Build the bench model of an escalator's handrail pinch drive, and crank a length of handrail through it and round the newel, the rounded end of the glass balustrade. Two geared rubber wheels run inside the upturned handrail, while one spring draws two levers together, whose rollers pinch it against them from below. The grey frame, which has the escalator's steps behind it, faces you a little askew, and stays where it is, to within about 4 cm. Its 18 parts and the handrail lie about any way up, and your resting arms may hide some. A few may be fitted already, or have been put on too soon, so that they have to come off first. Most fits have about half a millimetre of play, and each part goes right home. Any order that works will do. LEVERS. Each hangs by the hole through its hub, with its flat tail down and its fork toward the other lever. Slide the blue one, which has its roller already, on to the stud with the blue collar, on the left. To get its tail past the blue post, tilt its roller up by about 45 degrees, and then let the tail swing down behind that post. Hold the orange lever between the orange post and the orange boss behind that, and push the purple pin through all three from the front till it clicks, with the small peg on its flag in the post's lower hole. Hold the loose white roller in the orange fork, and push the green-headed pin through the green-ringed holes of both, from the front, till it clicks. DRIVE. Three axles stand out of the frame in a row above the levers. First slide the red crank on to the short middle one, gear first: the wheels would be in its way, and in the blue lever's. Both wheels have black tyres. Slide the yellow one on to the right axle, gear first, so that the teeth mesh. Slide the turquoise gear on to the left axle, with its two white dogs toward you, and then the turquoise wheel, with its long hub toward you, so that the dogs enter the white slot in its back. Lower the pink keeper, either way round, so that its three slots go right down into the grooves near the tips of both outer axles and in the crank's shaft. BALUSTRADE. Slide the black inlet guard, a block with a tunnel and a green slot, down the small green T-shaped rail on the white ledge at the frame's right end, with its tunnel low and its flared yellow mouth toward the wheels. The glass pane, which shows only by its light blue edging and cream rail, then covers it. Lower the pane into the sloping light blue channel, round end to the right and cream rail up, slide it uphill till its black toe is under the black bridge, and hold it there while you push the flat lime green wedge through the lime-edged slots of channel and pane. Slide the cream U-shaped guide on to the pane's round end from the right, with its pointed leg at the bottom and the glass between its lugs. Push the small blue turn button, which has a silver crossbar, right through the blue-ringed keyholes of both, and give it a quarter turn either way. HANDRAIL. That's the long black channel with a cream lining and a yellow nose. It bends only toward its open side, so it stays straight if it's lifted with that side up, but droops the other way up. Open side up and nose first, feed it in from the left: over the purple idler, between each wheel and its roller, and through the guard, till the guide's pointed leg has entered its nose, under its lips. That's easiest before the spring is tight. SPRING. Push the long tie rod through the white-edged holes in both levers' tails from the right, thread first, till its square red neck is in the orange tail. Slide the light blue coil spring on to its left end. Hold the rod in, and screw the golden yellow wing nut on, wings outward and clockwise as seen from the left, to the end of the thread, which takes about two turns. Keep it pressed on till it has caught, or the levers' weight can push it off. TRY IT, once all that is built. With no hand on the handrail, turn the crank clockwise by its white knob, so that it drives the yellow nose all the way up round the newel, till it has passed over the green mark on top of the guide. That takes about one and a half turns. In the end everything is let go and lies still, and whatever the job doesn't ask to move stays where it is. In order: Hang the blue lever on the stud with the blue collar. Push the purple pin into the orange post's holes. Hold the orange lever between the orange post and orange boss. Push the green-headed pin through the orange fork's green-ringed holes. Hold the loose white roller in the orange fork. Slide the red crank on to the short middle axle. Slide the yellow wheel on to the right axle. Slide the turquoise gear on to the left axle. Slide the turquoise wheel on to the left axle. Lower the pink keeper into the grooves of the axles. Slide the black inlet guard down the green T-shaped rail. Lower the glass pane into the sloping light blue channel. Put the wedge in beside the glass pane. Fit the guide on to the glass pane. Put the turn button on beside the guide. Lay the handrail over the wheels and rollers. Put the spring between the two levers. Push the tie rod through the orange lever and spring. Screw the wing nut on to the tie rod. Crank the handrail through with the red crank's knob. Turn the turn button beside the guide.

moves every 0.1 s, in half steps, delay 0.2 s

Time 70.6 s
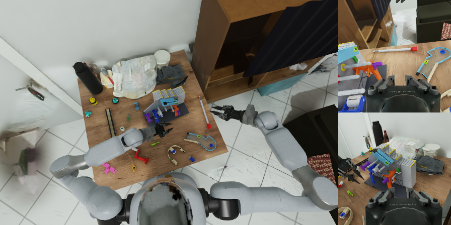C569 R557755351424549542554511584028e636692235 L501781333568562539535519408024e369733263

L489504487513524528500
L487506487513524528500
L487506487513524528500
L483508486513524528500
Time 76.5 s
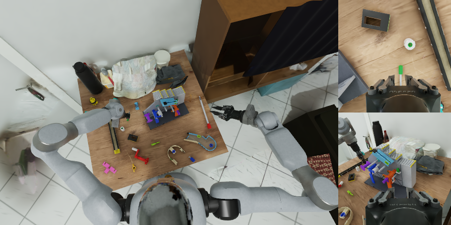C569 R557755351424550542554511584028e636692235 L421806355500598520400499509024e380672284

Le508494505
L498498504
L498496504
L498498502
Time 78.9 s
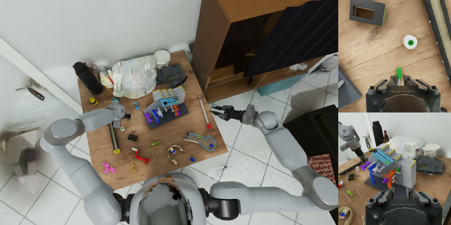C569 R557755351424550542554511584028e636692235 L420817358500598520400498509013e385677290

L502500500500500500490
L502500500500500500490
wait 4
R491504493493504513500 L502486500
R481506486487508529500 L500470500
R480516480485506529500 L503446492500502498490
R480516478486506523500 L502434482501500494490
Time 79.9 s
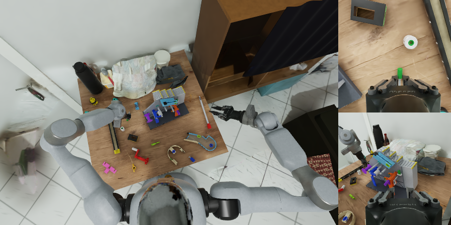C569 R554754350420543543554520582028e636693235 L420814358500598520400498509011e384675288

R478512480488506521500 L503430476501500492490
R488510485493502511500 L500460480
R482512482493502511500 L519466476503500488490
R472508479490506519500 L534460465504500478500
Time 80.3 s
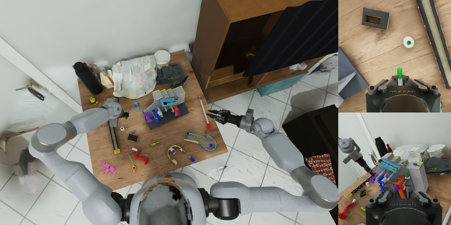C569 R551756346416535542553533578028e636693236 L421803356503598521400502509005e380669282

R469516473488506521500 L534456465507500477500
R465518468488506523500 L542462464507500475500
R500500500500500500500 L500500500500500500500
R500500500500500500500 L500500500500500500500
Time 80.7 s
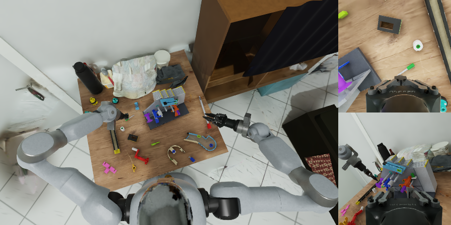C569 R545758342414525543550546573028e636693236 L428794350519595525402518509000e373668273

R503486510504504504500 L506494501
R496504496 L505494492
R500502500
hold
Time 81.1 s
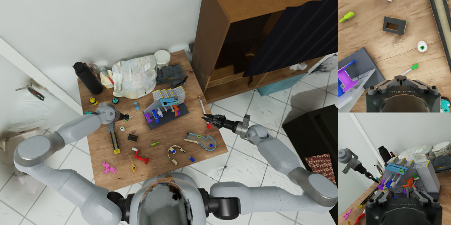C569 R545758342413525543550546573028e636693236 L428794350519595525402518508000e371668271

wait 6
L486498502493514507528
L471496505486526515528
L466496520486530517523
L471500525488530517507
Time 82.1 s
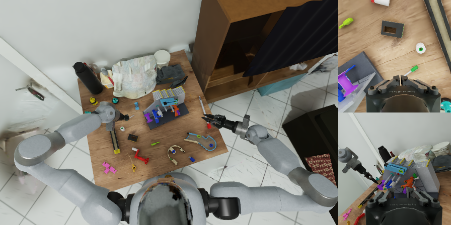C569 R545758342414525544550546573028e636693236 L427794349518596520402515515013e373667272

L479504528488530517500e570470558
L487504531488532515500e597454567
L480504532490534517500
L478508534490532517500
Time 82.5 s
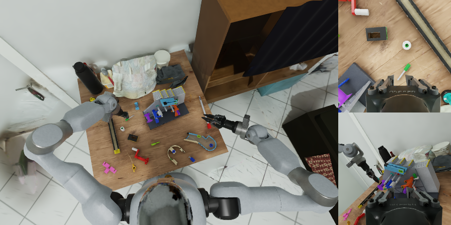C569 R545758342414525544550546573028e636693236 L423795352510599507407507537028e383663282

L489514529491532513500e583496551
L491516529493534511500
L491518525495536512500
L498524518495536510500e569506535
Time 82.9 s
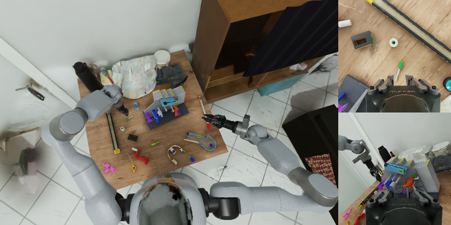C569 R545758342414525544550546573028e636693236 L421797358501600499419502559028e400660293

L504524504497526506500e562498525
L497522494500514504500
L496520485498508502500
L501518486498506500500
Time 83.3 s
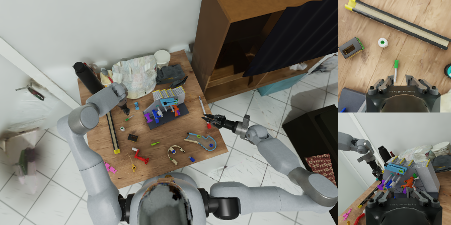C569 R545758342414525544550546573028e636693236 L421801360496600497434499575028e411660298

L501516490500506500500e521498506
L501514492e523498507
L501510492500504502500
L501510494500506502500
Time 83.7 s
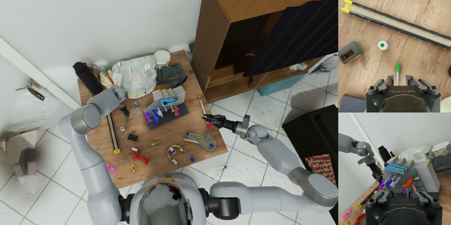C569 R545758342414525544550546573028e636693236 L421804358495600497437500578028e413661299

L503510494498506502500
L503508494
L500504498
hold
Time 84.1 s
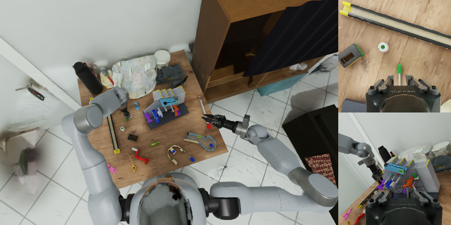C569 R545758342414525544550546573028e636693236 L421806357494600496440500580028e415661300

hold
L498520502504500500500
L498534502
L501538492502500500500
L504522498
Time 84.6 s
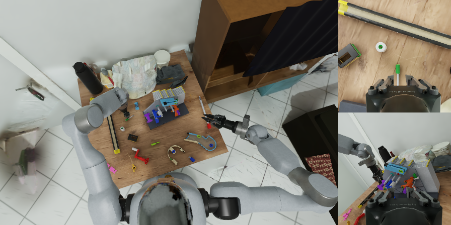C569 R545758342414525544550546573028e636693236 L420809357494600498440498580028e415662301

L504516498
L504518500
L502518500
L504514500
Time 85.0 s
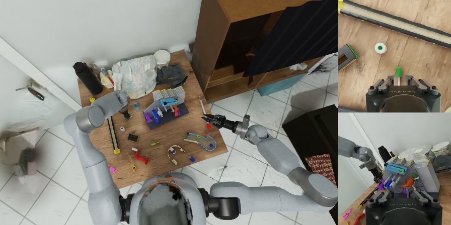C569 R545758342414525544550546573028e636693236 L420813357493600498440497580028e414665302

L504512502
L504508502
L504508502
L504510502
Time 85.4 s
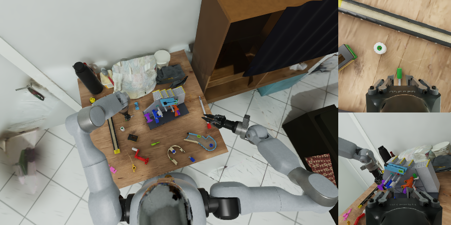C569 R545758342414525544550546573028e636693236 L420816357493600498440497580028e414667303

L504510500
L504504500500500500472
L504500502500500500472
L504500500500500498482
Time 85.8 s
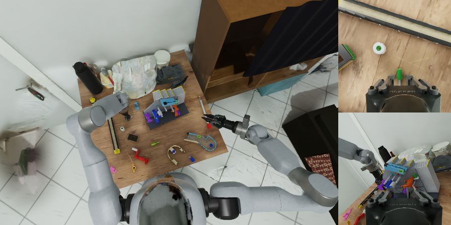C569 R545758342414525544550546573028e636693236 L420817357493600498440497580023e414668303

L504500500500500498490
L504500500500500500490
L504500498500500500490
hold
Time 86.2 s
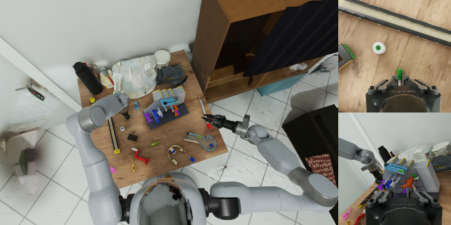C569 R545758342414525544550546573028e636693236 L420817357493600499440497580011e414669303

hold
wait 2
R490500497513502493500 L500484500
R481498494528504485500 L500470500
R475502485526504485500 L495446506
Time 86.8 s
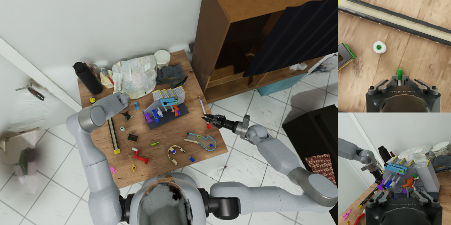C569 R545758342414525545551544574028e636692236 L420817357493600498440497580011e414668303

R478504484521502488500 L491432505
R483504486519502488500 L489424509
R489504491511502493500 L491456505
R489504491513502493500 L500458502501494494490
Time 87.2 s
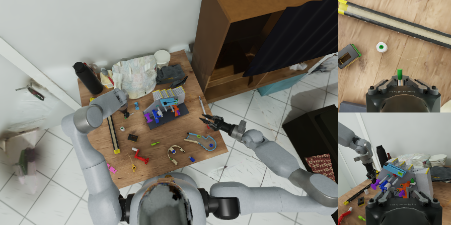C569 R541758341418525552557524578028e635687235 L421806357494600498440498580011e414661300

R489506493519502490500 L511444495499488486490
R485506488519502490500 L512430505502486484490
R483506488524504486500 L524436499502484478490
R481508486528504483500 L535438494501480474490
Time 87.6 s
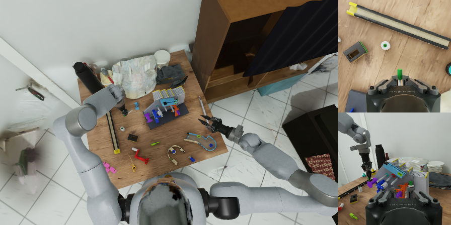C569 R539758340421523557560510579028e635686235 L422795358501600499436502577011e411654295

R485504486515502490500 L521460496502488484490e494474479
R485506486515502490500 L526466497502488482490e502476482
R485508488528504483500 L536460488499482476490
R480510482530506483500 L539454488499478472490
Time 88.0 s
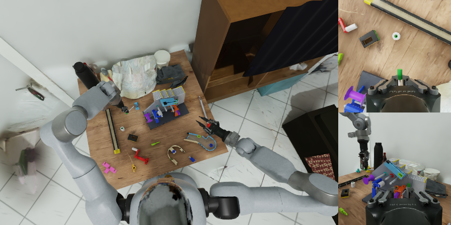C569 R537759338425521563562491578028e635685236 L428785357516599501429511570011e405649288

R480510482528506483500 L546456487499478470490
R480510482528504481500 L554460484499480470490
R480512482528504481500 L554462484499480470490e479484472
R482512482528506481500 L560466482499480470490e485486474
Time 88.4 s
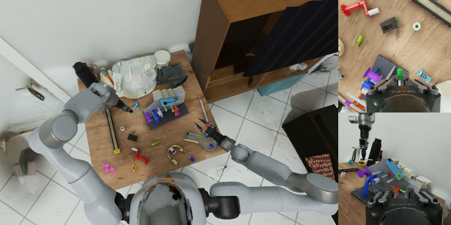C569 R534760336430517570562465570028e635688236 L437776355536593504423527558011e400646283

R482512480528506481500 L554470480499480472490
R482512480528506479500 L559474476497480470490
R484514482526506479500 L567472477497482470490
R489510487515504490500 L542484484498490482490
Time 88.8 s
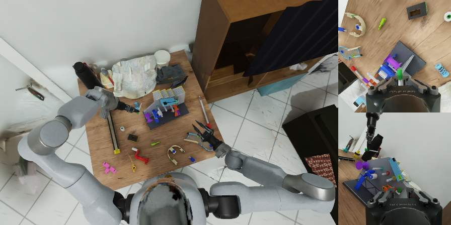C569 R531762333436511576557440557028e636694237 L449769352555583511423545546011e394644277

R489510487513504489500 L544486485498492482490
R489510487522504482500 L556482484499486476490
R489508487515504488500 L546488481498490482490
R493510489515504488500 L549490479496492481490
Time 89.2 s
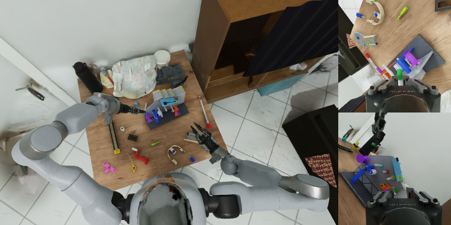C569 R528763330439506579549424543028e636702237 L462764349568571518429560537011e388646274

R489508487522504482500 L560484482497488475490
R491512489515504488500 L550492479496490479490e472526495
R493512487513506487500 L553496475496492479490e472530499
R493510487520506482500 L563492479495490475490
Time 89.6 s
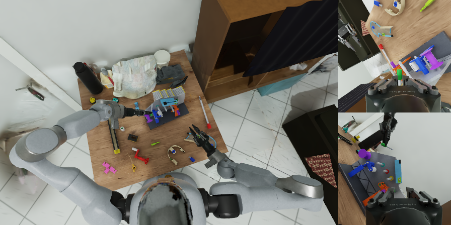C569 R527764328442502581543416532028e635708236 L471762346576562521435569531011e385649273

R491510487516504486500 L557496476494492479490
R493512489516506486500 L557498478496492479490
R491510487520506484500 L565498477495492475490
R492512485516504486500 L561502472492494477490e484548518
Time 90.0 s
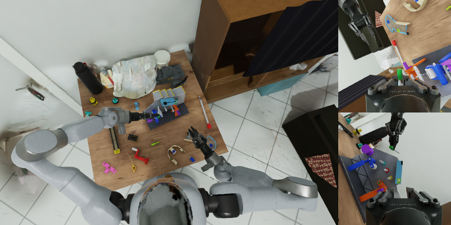C569 R525765326445498583534408520028e634714235 L482760343583550525444579525011e381655274

R493512487516506484500 L561502474494494477490e486554523
R494508485520506482500 L567504477495494473490
R492510485516504486500 L563508475492496477490
R487510489514506485500e488538481 L559514476492498477490
